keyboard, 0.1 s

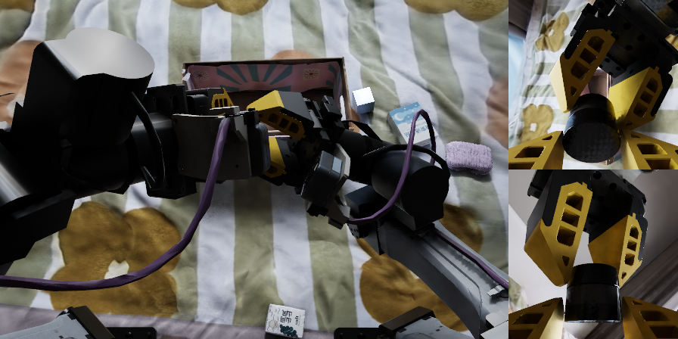R 2 439 226, -91 -40 5, 37 -78 50, 35. L -22 423 216, 65 60 47, 11 53 -84, 34. Camera 865, 1 93 38, 100 -1 0

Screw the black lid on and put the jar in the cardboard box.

R> x6 L> x10
